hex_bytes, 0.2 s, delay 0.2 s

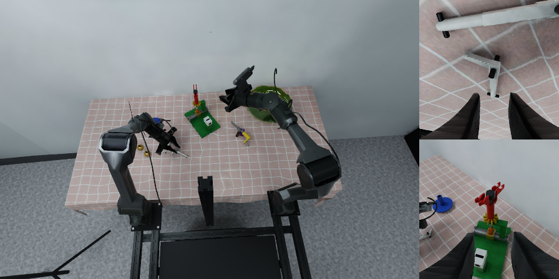R 50 707 565, -67 50 55, 64 0 77, 32. L -179 965 453, 50 84 -19, 48 -9 87, 23. Camera 1011, -2 89 46, 100 2 0

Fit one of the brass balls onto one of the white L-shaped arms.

800800800800800800AD78057FD83180180A7F9C18
